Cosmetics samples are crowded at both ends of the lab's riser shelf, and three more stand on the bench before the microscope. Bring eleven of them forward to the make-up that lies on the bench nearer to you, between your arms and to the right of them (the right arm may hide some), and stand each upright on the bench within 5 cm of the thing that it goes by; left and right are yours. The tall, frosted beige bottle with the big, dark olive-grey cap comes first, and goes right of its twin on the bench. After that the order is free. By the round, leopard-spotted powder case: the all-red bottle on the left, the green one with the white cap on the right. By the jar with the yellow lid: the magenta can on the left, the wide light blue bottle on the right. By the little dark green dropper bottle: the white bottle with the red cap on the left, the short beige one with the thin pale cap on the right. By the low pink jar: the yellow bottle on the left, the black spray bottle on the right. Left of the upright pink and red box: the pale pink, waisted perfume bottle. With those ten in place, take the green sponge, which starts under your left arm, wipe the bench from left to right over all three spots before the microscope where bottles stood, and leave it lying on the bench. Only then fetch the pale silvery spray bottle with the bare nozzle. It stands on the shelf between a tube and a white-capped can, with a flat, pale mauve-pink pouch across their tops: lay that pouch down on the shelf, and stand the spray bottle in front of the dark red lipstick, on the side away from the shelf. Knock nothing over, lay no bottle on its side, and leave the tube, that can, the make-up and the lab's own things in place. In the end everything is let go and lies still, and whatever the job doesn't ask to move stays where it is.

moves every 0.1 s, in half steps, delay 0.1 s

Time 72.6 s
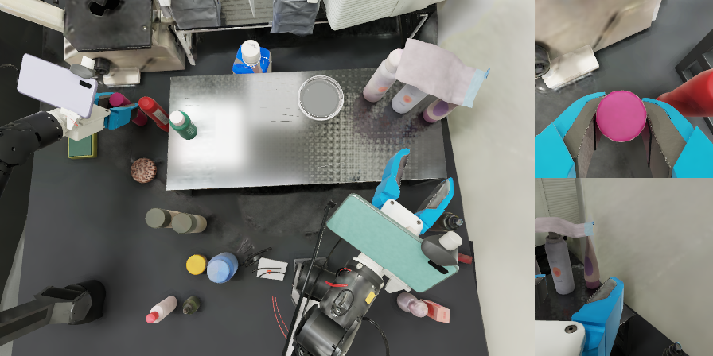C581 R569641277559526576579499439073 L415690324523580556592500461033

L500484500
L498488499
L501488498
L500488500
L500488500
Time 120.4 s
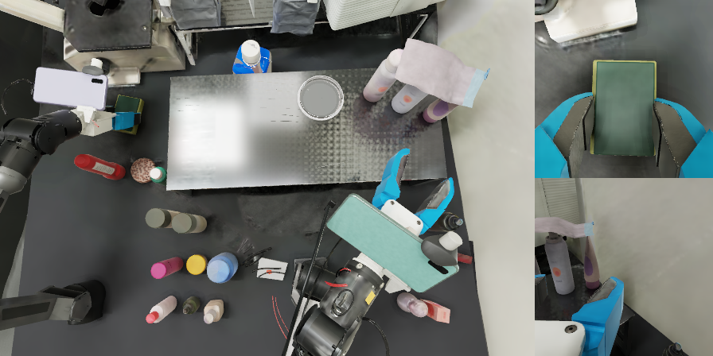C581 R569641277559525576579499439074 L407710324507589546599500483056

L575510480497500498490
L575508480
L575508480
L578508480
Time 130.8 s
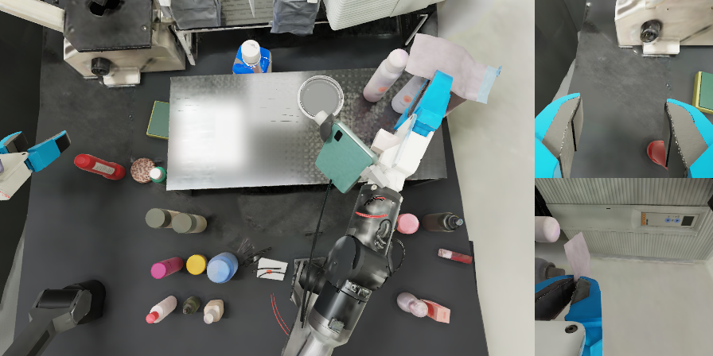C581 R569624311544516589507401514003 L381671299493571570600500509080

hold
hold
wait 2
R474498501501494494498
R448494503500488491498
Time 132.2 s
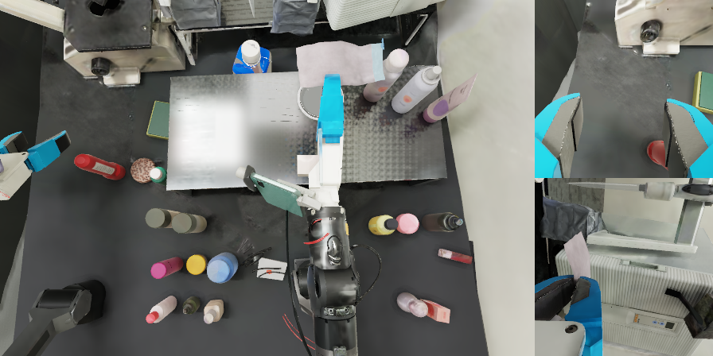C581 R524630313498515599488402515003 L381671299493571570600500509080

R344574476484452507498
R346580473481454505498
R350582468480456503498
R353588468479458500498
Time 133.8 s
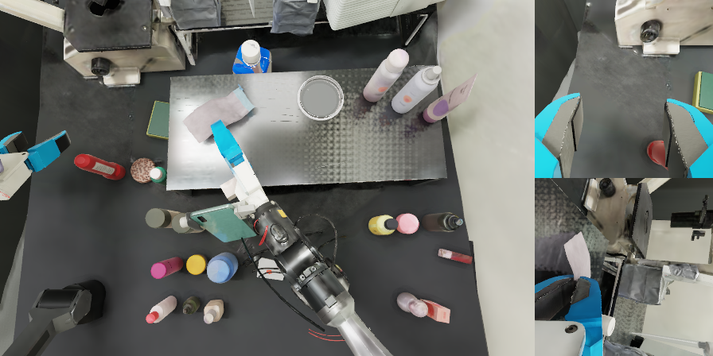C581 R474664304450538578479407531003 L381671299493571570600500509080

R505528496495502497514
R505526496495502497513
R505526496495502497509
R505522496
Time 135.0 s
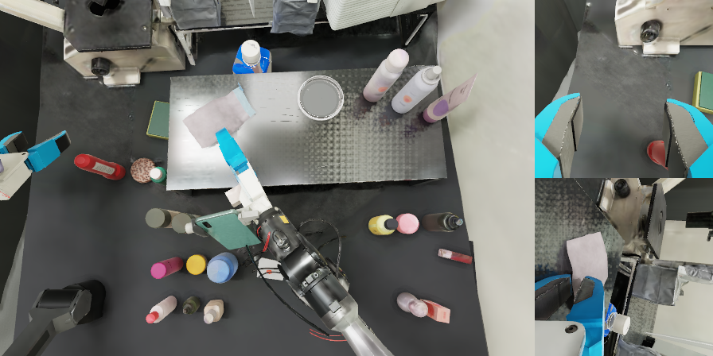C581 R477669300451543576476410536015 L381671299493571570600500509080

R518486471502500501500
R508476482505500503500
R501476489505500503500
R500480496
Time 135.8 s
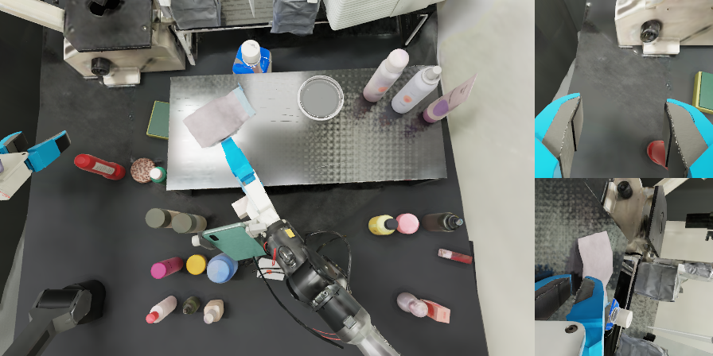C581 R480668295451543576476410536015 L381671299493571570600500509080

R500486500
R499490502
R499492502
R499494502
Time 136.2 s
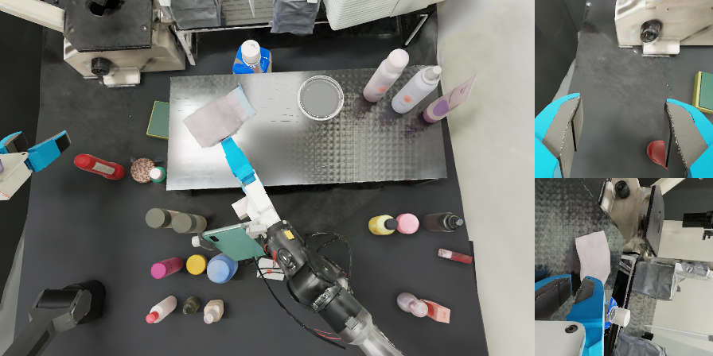C581 R480667295451542576477409535015 L381671299493571570600500509080

R498496499
hold
hold
hold
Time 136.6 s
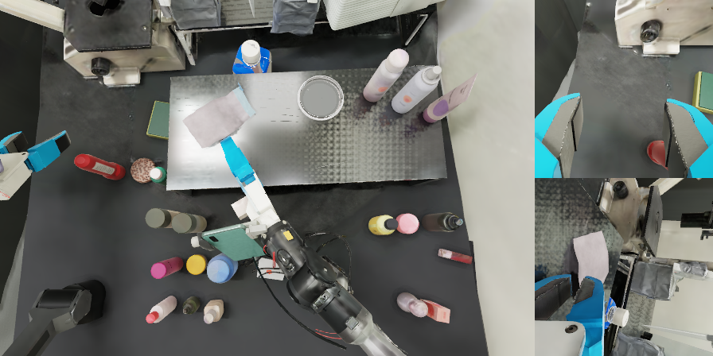C581 R480667295451542576477409535015 L381671299493571570600500509080

hold
hold
hold
hold
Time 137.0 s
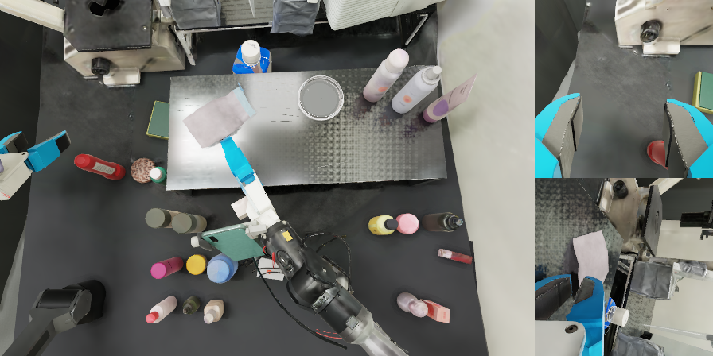C581 R480667295451541577477409535015 L381671299493571570600500509080

hold
hold
hold
R516492500494508506500
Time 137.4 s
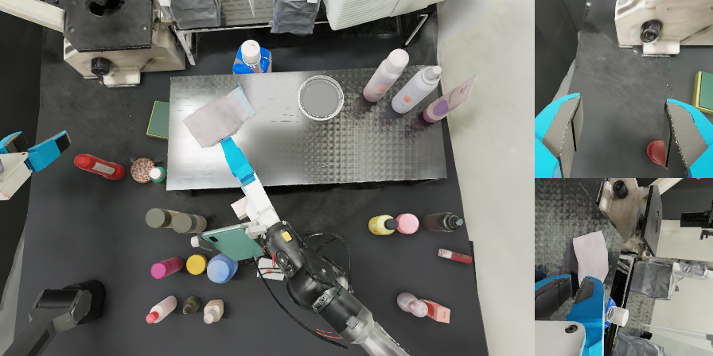C581 R480667295451541577477409535015 L381671299493571570600500509080

R531482499488516514500
R562472505477532524500
R583468508471546532500
R602468514467558539500
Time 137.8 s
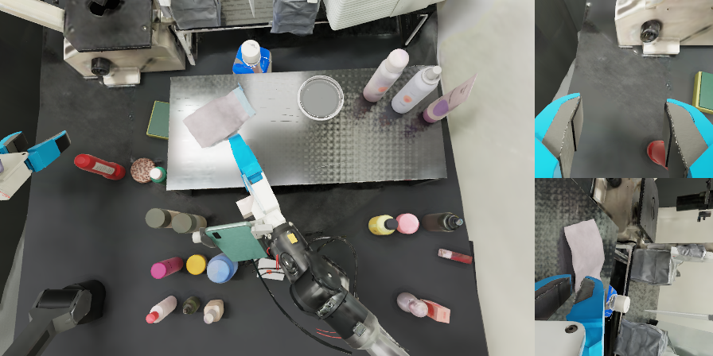C581 R485662296456542579488410542015 L381671299493571570600500509080

R616472517466564540500
R621474518470568541500
R617474516472568542500
R614476514476568542514
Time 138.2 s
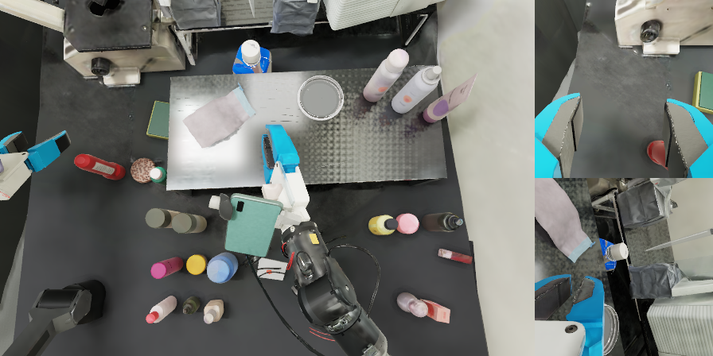C581 R504654298476546585525418552015 L381671299493571570600500509080

R614480514476570542514
R612484513478570543520
R612484513483568543514
R610482512488568546518
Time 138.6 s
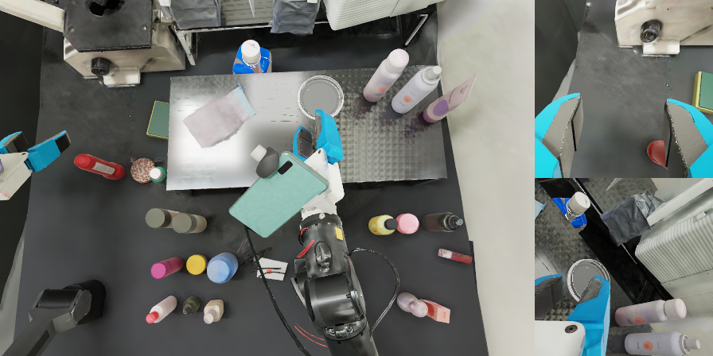C581 R525648300500552586562433541038 L381671299493571570600500509080

R608480512490566547512
R608478512494564547509
R612478513498564549500
R615478516502562554500
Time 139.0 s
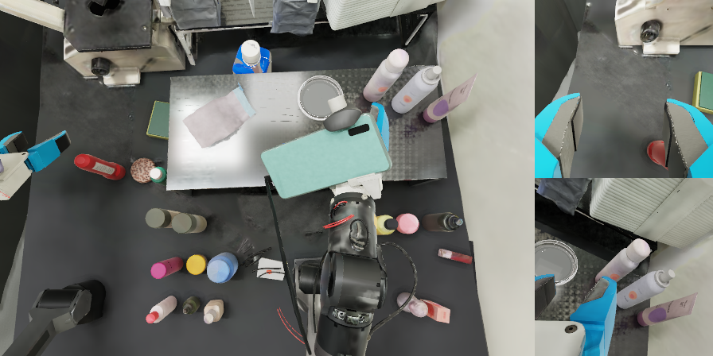C581 R544642301520557580587452512054 L381671299493571570600500509080

R618480518505560556500
R606490528507550557500
R593498534507540557500
R566514537506526551500
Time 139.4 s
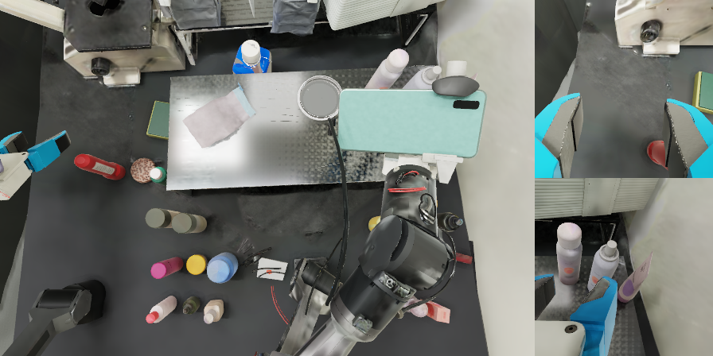C581 R564638304530562573595477480055 L381671299493571570600500509080

R542522540504514546500
R516518529503506531500
R501514519501502519500
R494508510501500510500
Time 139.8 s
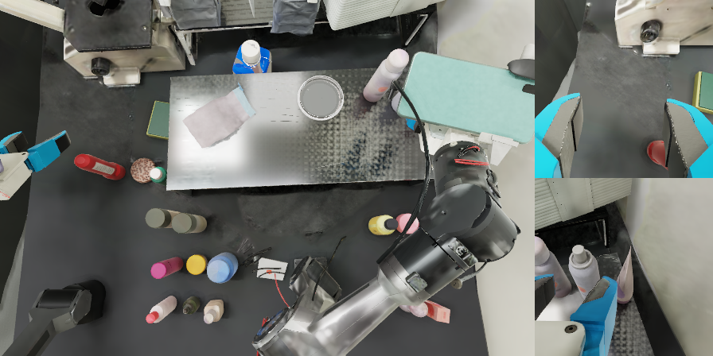C581 R572640308524567571596496471055 L381671299493571570600500509080

R496506507502500508500
R496506507502500508500
R496506507502500508500
R496506507
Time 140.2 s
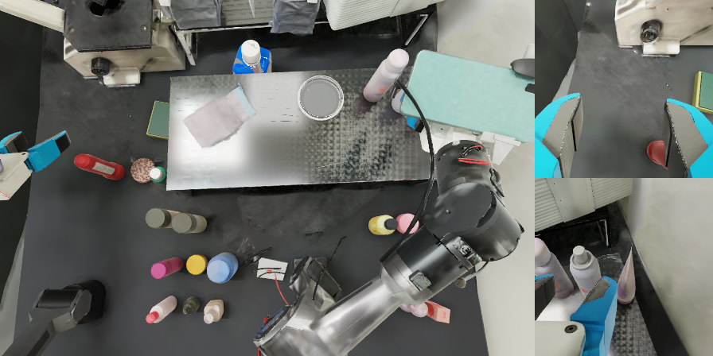C581 R572640309522567571596499471055 L381671299493571570600500509080

R498506503
R499504502
hold
hold
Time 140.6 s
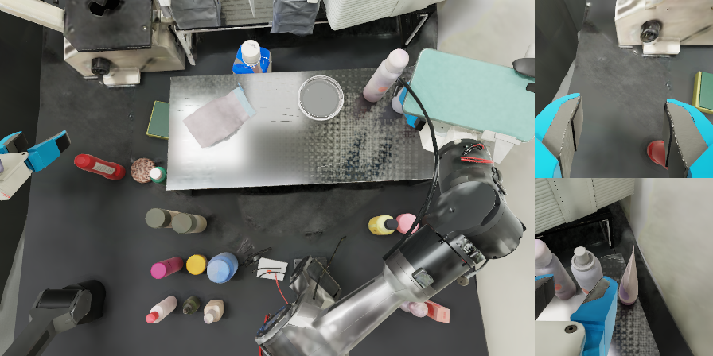C581 R571640309521567572596501471055 L381671299493571570600500509080

hold
R505512512
R509522525
R513534542
R518542549
R524542548
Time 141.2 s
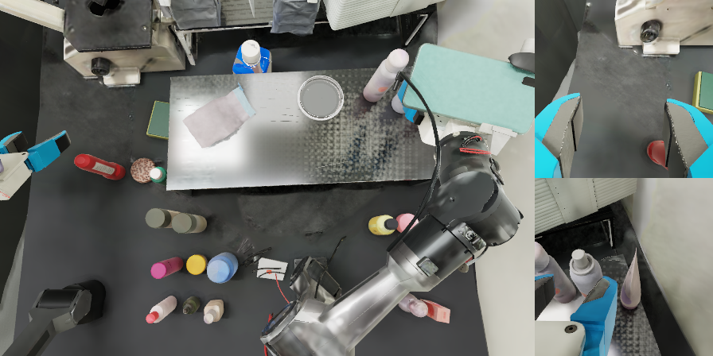C581 R572644314520567572596502472055 L381671299493571570600500509080

R524540543
R520528534
R516520525
R511510513
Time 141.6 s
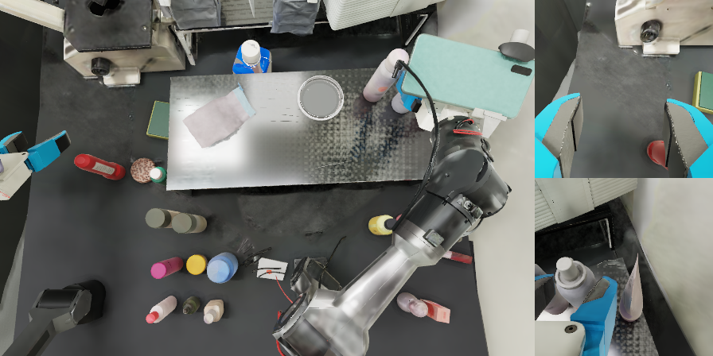C581 R575650320520567571596502471055 L381671299493571570600500509080

R508504507
R505502503500502496495
R503502502500500496495
hold
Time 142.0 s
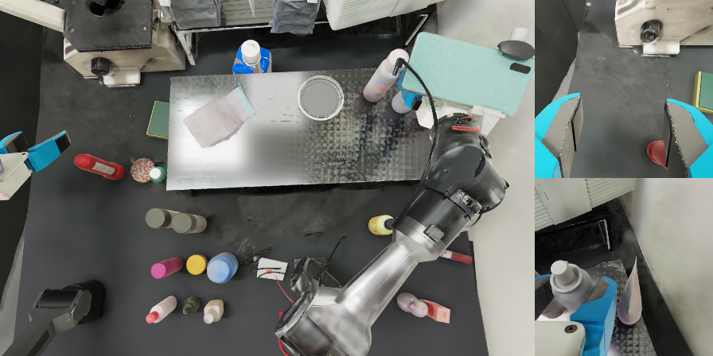C581 R575651321520567571596502471052 L381671299493571570600500509080

hold
hold
hold
R501494498499500497492
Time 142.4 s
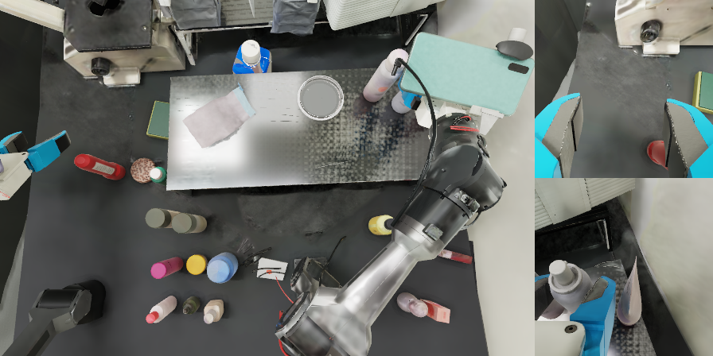C581 R575652321521567571596501471051 L381671299493571570600500509080

R499492497501500498492
R499486497500500500485
R498480499500500500485
R498468499500500500485
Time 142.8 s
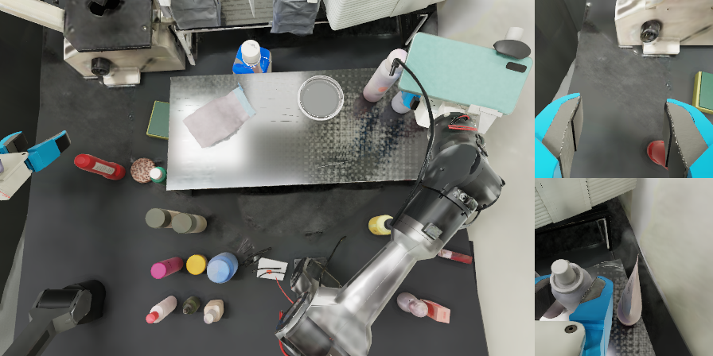C581 R575652321521568571596500471043 L381671299493571570600500509080

R500456500503500499492
R501458503504500497492
R503466504505502498492
R503478504
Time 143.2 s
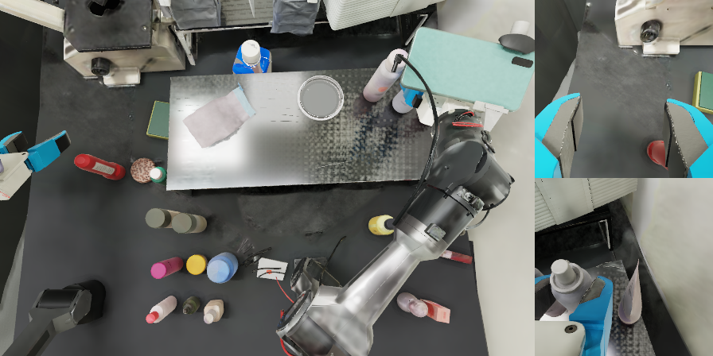C581 R575649321521568570596500472043 L381671299493571570600500509080

R503482504
R503480504
R500480504
R500482504
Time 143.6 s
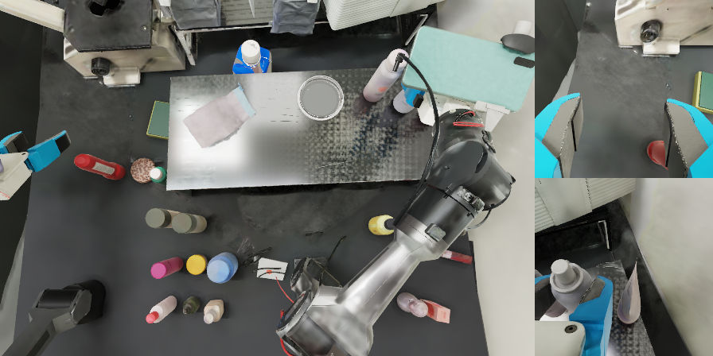C581 R575649321521568570596500471043 L381671299493571570600500509080

R501486503
R499492502
R499494502
hold
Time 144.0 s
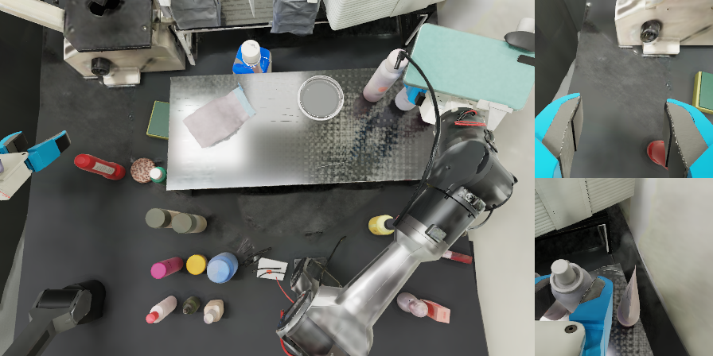C581 R575647321522567571596500471043 L381671299493571570600500509080

hold
hold
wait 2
R495496476499504502490
R491490451499508502490
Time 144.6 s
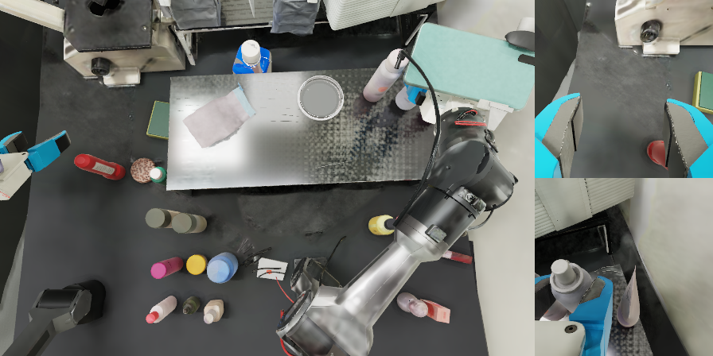C581 R575647321522567571596500471043 L381671299493571570600500509080

R495486408501518503490
R503488373499528502490
R523500345497542501490
R537510333496552500490
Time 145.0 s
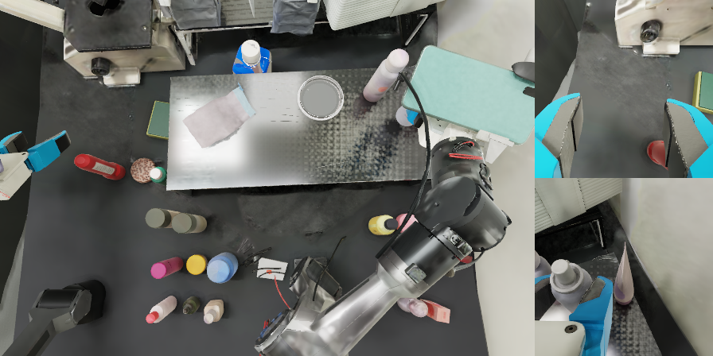C581 R574642307528566570592502461043 L381671299493571570600500509080

R554522326494560499490
R566532326495564497490
R574544328494566499490
R576552332494566499490
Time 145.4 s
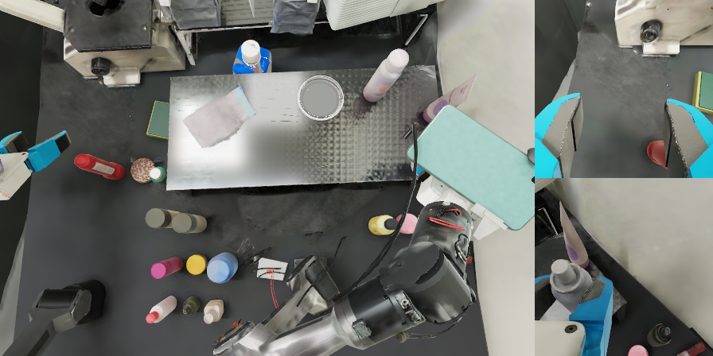C581 R581643280550566556575500434043 L381671299493571570600500509080

R578562337493564501490
R580566341493564501490
R583570352497560498490
R584570359497558496490
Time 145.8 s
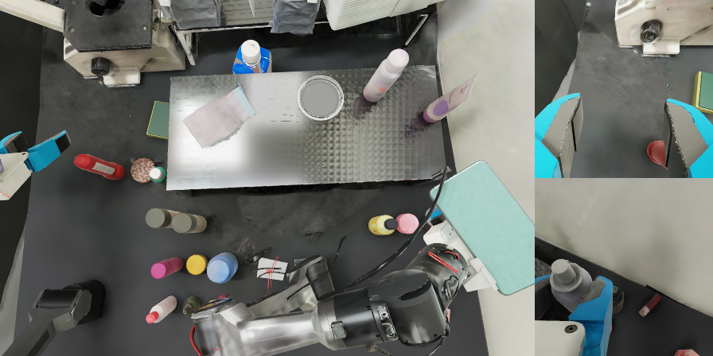C581 R592653255565568533547499412043 L381671299493571570600500509080

R588580364497554496490
R590586369500552496490
R590598376501546494490
R584606387503542495490
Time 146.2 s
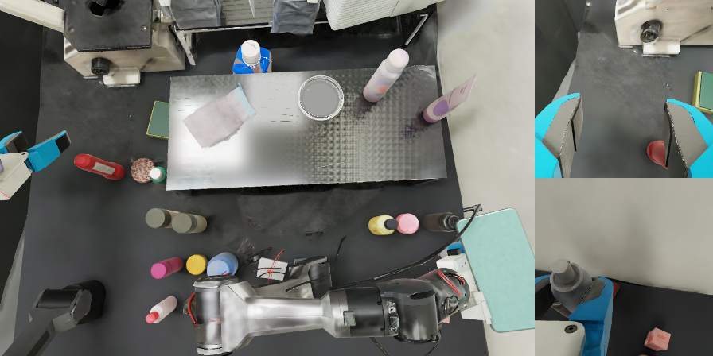C581 R604665235573567513518499402043 L381671299493571570600500509080

R564602415502530497490
R548592440501522498490
R533568461499514497490
R524556474501510498490
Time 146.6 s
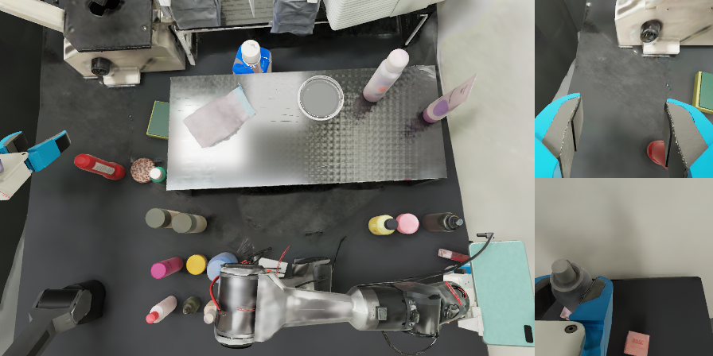C581 R613683222574567501502500400043 L381671299493571570600500509080

R514544483498506499490
R508538486
R505528491
R504522493
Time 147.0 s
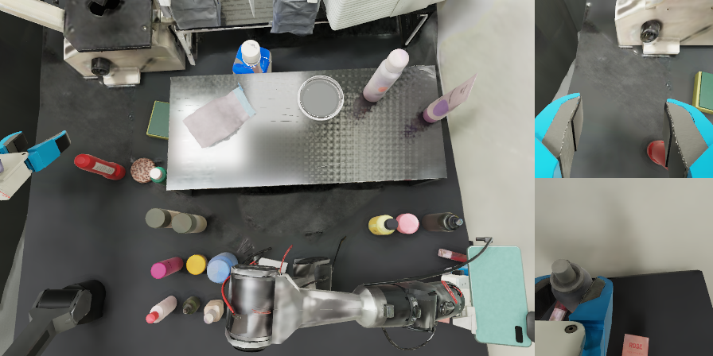C581 R615689220574567499497501400043 L381671299493571570600500509080

R503514495497500501532
R501508494497500501532
R500510496499500502522
R496514495
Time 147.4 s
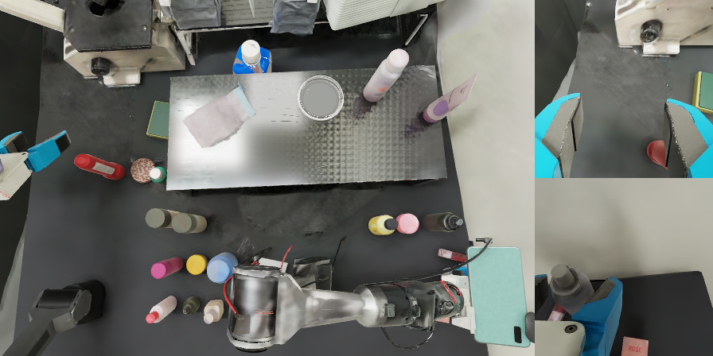C581 R616689220575566498497501400072 L381671299493571570600500509080

R495514497
R496514495
R496514495
R497512496
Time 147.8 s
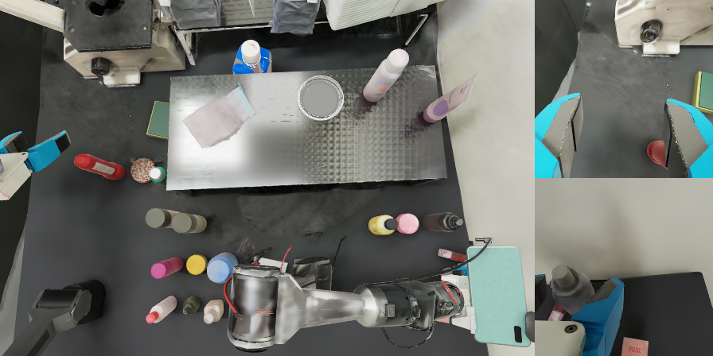C581 R616689220575566499497501400074 L381671299493571570600500509080

R497510498
R497506498
R497504501
R497504501
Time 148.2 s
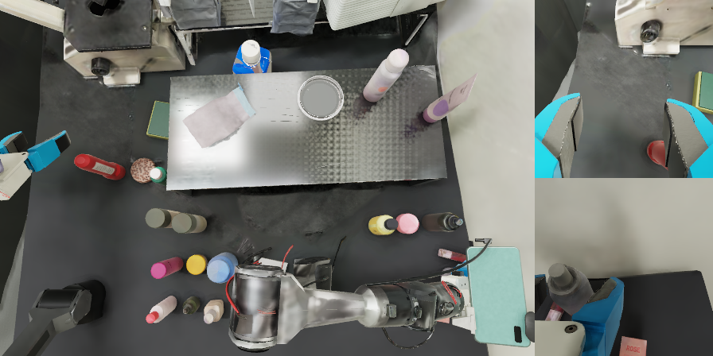C581 R616690220575567498497500400074 L381671299493571570600500509080

R497504501
R497504501
R497504501
hold
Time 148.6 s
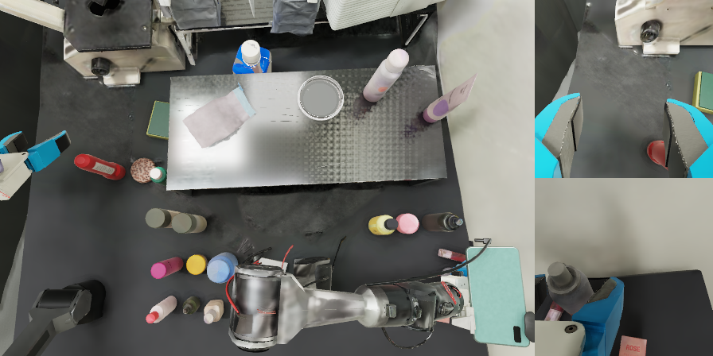C581 R616690220574567498497500400074 L381671299493571570600500509080

hold
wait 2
R480486503
R461472503
R425448506498498499500
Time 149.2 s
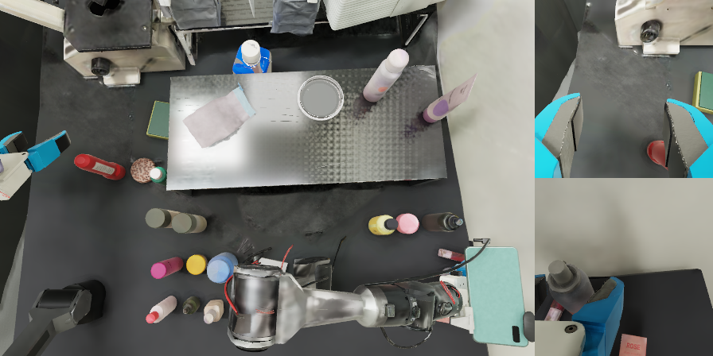C581 R615689220575567499497501400074 L381671299493571570600500509080

R398432507
R397406516496494503500
R408384521497492505500
R431376528499488506500
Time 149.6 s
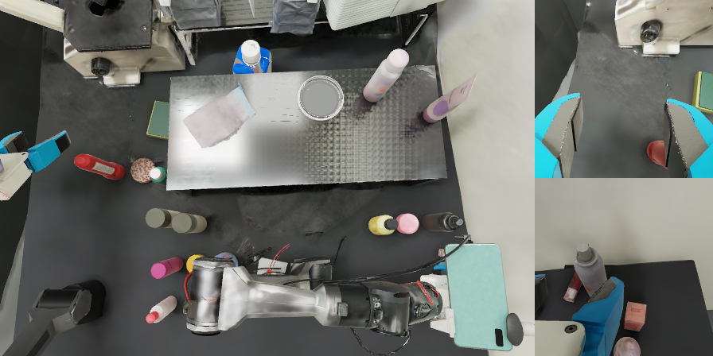C581 R601678222574567500499501400074 L381671299493571570600500509080

R447378532499486506500
R462404531498486508500
R470422529499488506500
R479460518499492506500
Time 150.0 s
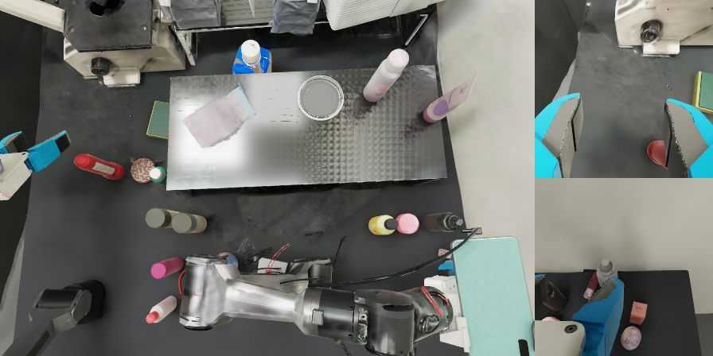C581 R594657226574567504505500400074 L381671299493571570600500509080

R486488508499496506500
R490502506
R493502505
R495498502
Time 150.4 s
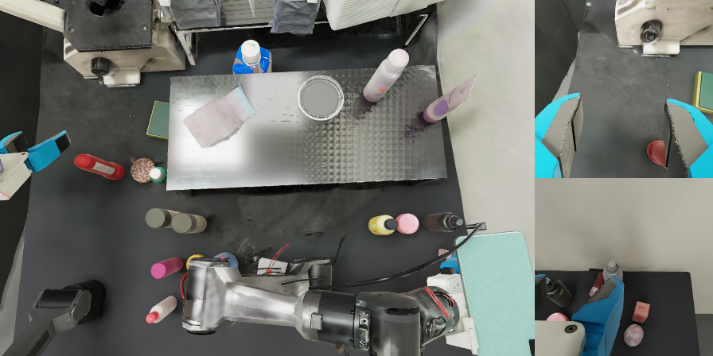C581 R593654228573568506508500400074 L381671299493571570600500509080

R496498500
R496498500
hold
hold
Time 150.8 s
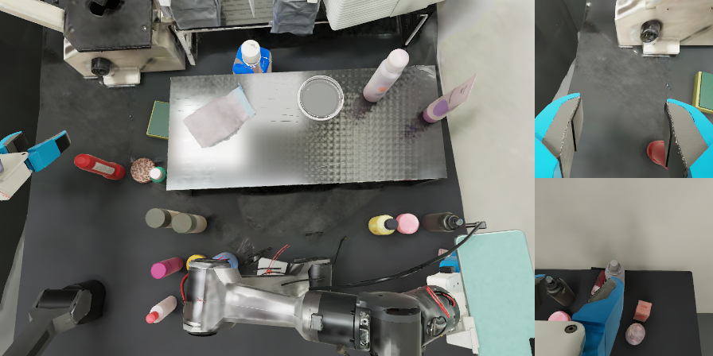C581 R592654229572569507508501400074 L381671299493571570600500509080

hold
hold
hold
hold
